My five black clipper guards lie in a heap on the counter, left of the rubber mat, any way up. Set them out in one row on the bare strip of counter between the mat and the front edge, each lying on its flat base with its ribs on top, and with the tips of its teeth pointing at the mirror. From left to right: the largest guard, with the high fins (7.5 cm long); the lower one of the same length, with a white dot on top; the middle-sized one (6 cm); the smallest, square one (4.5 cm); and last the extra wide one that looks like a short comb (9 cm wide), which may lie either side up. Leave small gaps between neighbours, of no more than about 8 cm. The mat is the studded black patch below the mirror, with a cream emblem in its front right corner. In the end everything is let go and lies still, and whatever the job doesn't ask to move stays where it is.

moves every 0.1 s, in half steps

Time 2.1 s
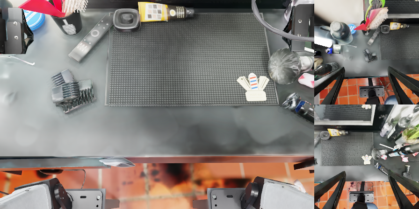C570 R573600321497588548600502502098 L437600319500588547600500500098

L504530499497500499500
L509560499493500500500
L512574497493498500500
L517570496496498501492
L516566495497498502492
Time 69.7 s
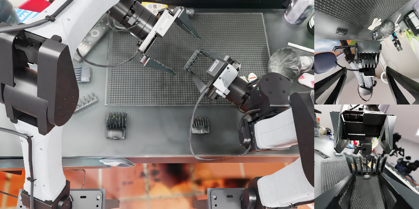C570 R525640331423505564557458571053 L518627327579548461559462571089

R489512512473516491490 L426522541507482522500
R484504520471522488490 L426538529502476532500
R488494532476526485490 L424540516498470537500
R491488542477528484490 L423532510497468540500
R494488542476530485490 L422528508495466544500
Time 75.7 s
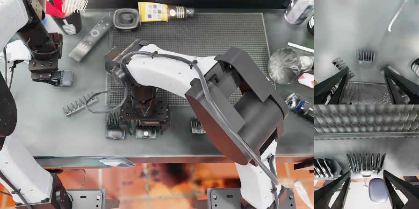C570 R498674295499593463600500498075 L437663335498600493490507599080

R494482506 L482494498504512499500
R489468509 L499488503504510499500
R480454518 L502486503506506501500
R480448518505500504500 L502486503506504501500
R484450515506500506500 L502486503
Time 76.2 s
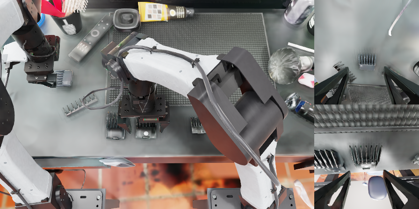C570 R498669295502592461600498499075 L436664334498600493494507600080

R487456513506500506500 L502484503
R487456513506500506500 L502486503
R487456513507500507500 L501492502
R487458513509500506500
R487458513509500506500
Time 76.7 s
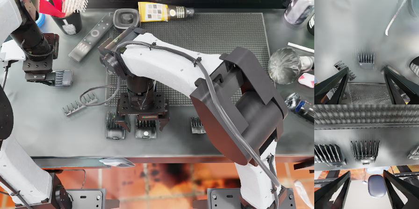C570 R498665294503592460600496499075 L436662335498600495494505600080

R487456513510500508500
R488456515510502508500
R490460514510502508500
R488464515511502510500
R490466514510502508500
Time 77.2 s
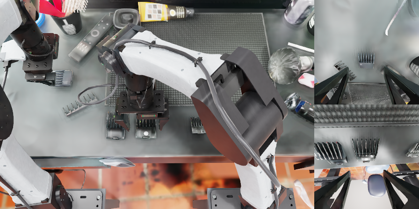C570 R497663295503591460600496499075 L436662335498600495494505600080

R490466514510502508500
R490466514510502508500
R490466514510502508500
R490470511510502508500
R495480508506502506500
R499492503
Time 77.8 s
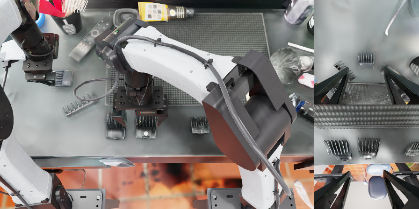C570 R496659296499593464600501499075 L436662335498600495494505600080

R501500502
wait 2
L498520501
L497534502
L498536497497502499500
L498538494494502499500
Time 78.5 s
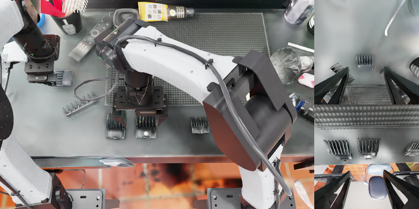C570 R496659296499593464600501499075 L436664335498600498495502600080

L498540494493502500500
L498542494493502500500
L499540491493500500500
L499542491490500499500
L499542491490500499500
